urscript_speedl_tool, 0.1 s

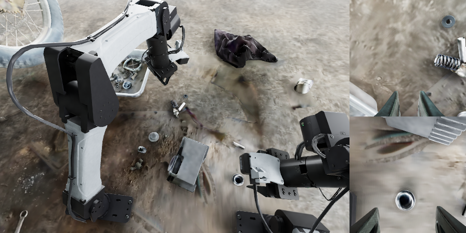R 176 452 51, -50 87 5, 8 -2 100, 54. L -66 461 387, 0 100 1, 60 1 -80, 21. Camera 562, -5 89 45, 100 5 0

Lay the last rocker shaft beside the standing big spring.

speedl(in_tool([0.000, 0.000, 0.000, 0.00, 0.00, 0.00]), a=5) # right
rq_move(115) # right
speedl(in_tool([0.032, 0.118, 0.018, 0.01, 0.02, -0.31]), a=5) # left
rq_move(203) # left
